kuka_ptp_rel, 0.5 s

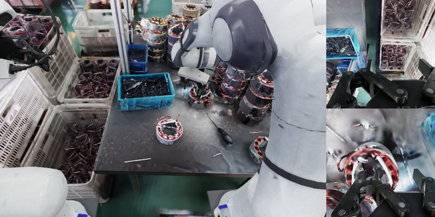R joints 42 23 -33 -124 22 142 22, 560 -214 85, 0 1 -100, 48 88 1, 68. L joints 1 -62 9 -161 5 126 3, 349 356 383, 45 -3 -89, -1 100 -4, 88. Camera -105 -1 719, 65 -6 -76, -6 -100 3

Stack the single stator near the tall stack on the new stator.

R: PTP_REL {A1 -1.76, A2 3.27, A3 2.33, A4 0.53, A5 2.52, A6 2.51, A7 -1.64}
R: GRIP(67.6)
